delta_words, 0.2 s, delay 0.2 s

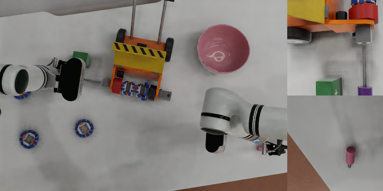R 367 900 112, 69 72 -8, 11 0 99, 24. L -212 928 300, 16 93 32, -19 35 -92, 20. Camera 975, 0 97 25, 100 0 0

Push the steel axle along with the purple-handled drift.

R right 0 open 1 L right 13 near 3 tipaway 0 close 20
